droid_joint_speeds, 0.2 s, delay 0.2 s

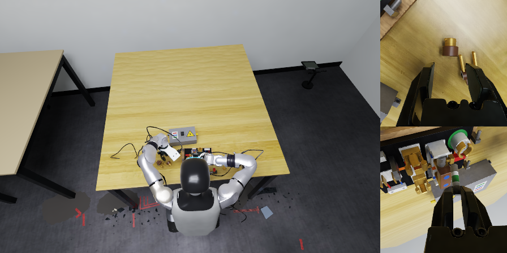R joints -89 -60 78 -35 -33 5 56, 273 -13 107, 48 38 -79, -7 91 40, 9. L joints -112 51 -128 32 -38 -34 -70, 284 154 59, -21 -7 -97, -69 71 10, 38. Camera -199 20 1181, 53 -1 -85, -3 -100 -1

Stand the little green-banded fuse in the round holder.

[-0.17, 0.42, 0.28, 0.28, -0.40, -0.37, -0.01, 1.00, 0.00, 0.00, 0.00, 0.00, 0.00, 0.00, 0.00, 0.52]
